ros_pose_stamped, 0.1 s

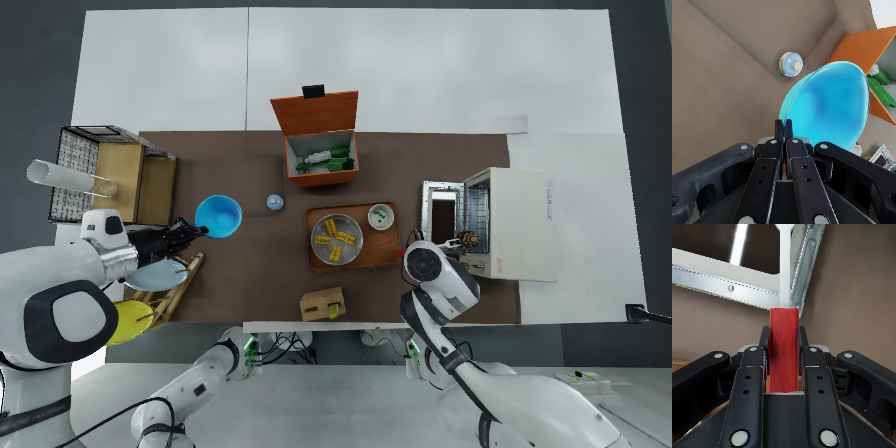R 417 -326 112, 7 -37 -93, -98 -19 0, 22. L 468 337 316, 31 -31 -90, 65 -63 44, 3. Camera 435 -17 874, 9 0 -100, 0 -100 0
right_pose: {position: {x: 0.4167, y: -0.3258, z: 0.1117}, orientation: {x: 0.758, y: -0.625, z: 0.147, w: 0.120}}
right_gripper: {position: 0.0220}
left_pose: {position: {x: 0.4682, y: 0.3371, z: 0.3160}, orientation: {x: 0.898, y: 0.379, z: 0.084, w: 0.209}}
left_gripper: {position: 0.0034}

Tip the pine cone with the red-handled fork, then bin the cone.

right_pose: {position: {x: 0.4219, y: -0.3296, z: 0.1097}, orientation: {x: 0.758, y: -0.622, z: 0.151, w: 0.123}}
right_gripper: {position: 0.0003}
left_pose: {position: {x: 0.4681, y: 0.3371, z: 0.3158}, orientation: {x: 0.898, y: 0.379, z: 0.083, w: 0.208}}
left_gripper: {position: 0.0001}
